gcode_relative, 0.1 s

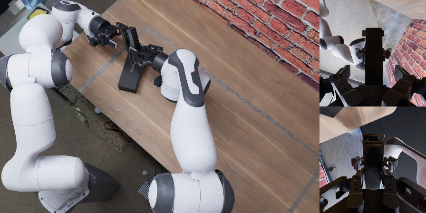R 550 351 263, -6 97 -22, -92 4 39, 31. L 547 417 255, 6 -98 21, 92 -3 -39, 85. Camera 184 -79 1325, 22 19 -96, 65 -76 0

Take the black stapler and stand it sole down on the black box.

T1 G91 G1 X-0.1 Y-3.1 Z-2.0 A-1.7 B0.3 C-1.4 S0.0
T2 G91 G1 X-4.8 Y10.1 Z1.1 A1.2 B0.3 C0.0 S85.0
